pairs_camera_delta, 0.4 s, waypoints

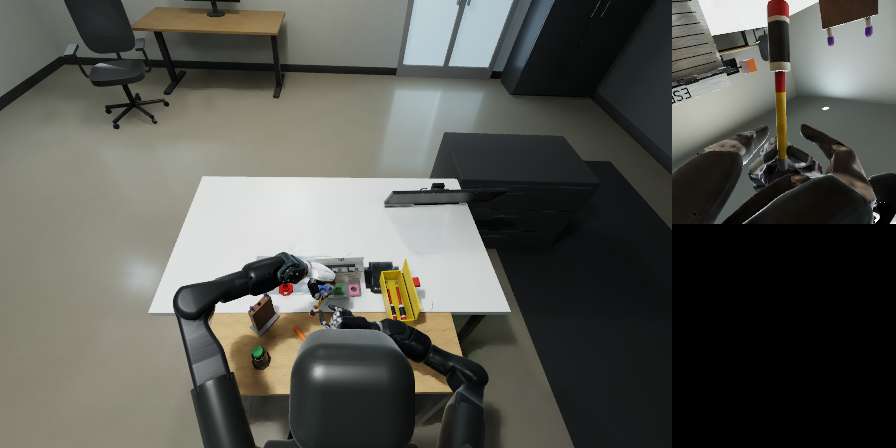R -32 268 997, -65 -59 47, -72 31 -62, 28, tips 5 97 176, 6 144 193, -8 97 125, -27 96 127, -46 98 126. L -35 227 985, 19 94 29, 73 -33 60, 9, tips 36 104 155, 39 139 164, 38 104 106, 57 107 99, 74 111 95. Camera 1144, 3 -66 -75

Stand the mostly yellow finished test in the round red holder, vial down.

R: position x=+117 y=-7 z=-23 rotation rx=-22.9 ry=+3.5 rz=+2.7 grip=+7 thumb thumb_x=+0 thumb_y=+0 thumb_z=+0 index index_x=+0 index_y=-1 index_z=+0 | L: position x=-98 y=-59 z=+92 rotation rx=+2.9 ry=-7.4 rz=-27.5 grip=-9 thumb thumb_x=+0 thumb_y=+0 thumb_z=+0
